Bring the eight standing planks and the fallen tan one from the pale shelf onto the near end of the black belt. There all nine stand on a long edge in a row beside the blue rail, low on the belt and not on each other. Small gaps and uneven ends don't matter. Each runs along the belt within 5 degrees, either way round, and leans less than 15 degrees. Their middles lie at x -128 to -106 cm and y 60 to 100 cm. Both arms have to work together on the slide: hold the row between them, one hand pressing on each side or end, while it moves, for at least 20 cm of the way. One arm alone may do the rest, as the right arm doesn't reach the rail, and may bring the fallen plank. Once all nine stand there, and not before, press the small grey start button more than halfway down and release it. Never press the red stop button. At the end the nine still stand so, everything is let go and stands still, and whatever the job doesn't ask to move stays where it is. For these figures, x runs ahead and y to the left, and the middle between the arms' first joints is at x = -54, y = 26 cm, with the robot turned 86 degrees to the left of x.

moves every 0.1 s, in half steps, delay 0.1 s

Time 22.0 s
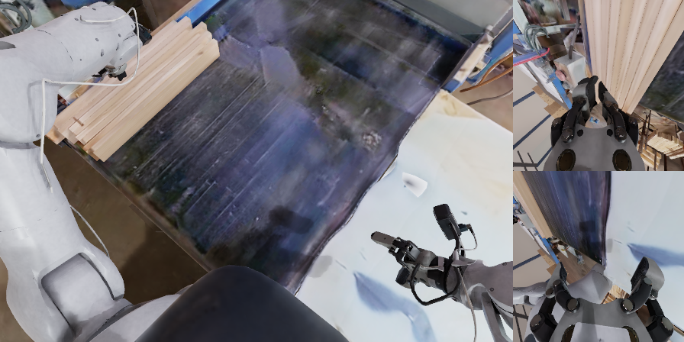C569 R564673274451579538561562450122e592615172 L397671392459585534565553446000e418576304

L439466506e453498488
L439468506
L439470506501500497500
L437470507
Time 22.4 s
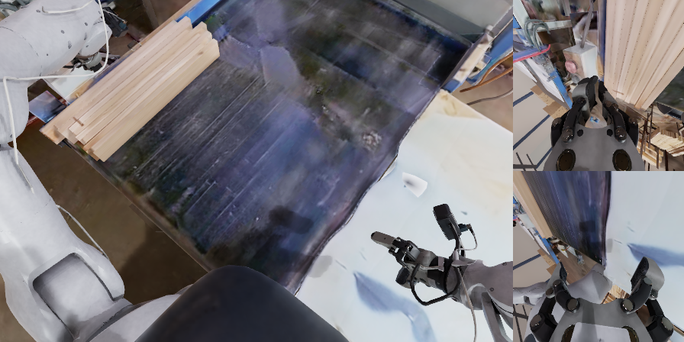C569 R564673274451579538561562450122e592615172 L385666393460586533566552445000e410576301

L435474508499500498500
L434478511
L432484514
L437488516501498497500
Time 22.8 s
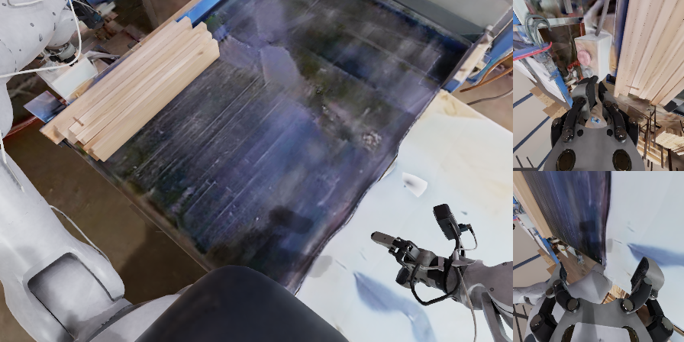C569 R564673274451579538561562450122e592615172 L372661394461586532566550444000e405577301

L459494510
L465500511
L466504513
L465504511
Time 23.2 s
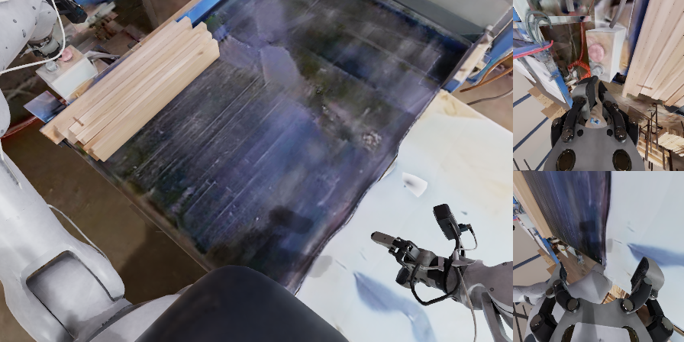C569 R564673274451579538561562450122e592615172 L363660396462587532567549444000e401581302

L472502512
L477502509e484518505
L483502507e486514504
L491502508
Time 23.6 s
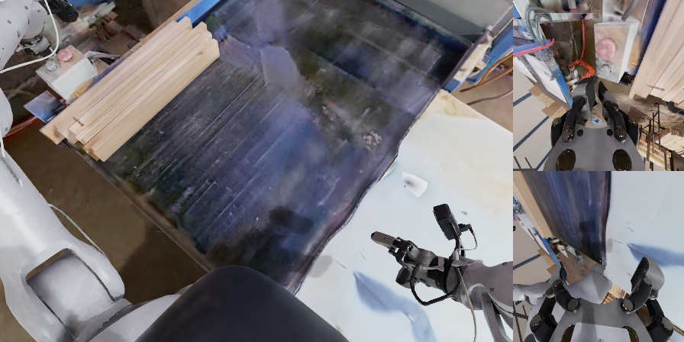C569 R564673274451579538561562450122e592615172 L357662398462587531567549444000e399585304

L491498508
L490502506
L491502505
L491500505
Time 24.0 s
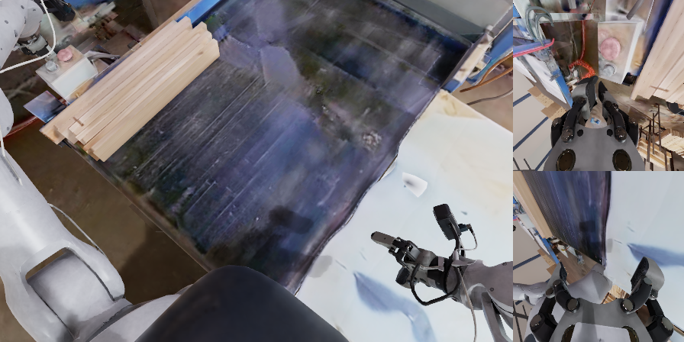C569 R564673274451579538561562450122e592615172 L355662399462587532567550445000e398586305

L493500504
L495500503
hold
hold
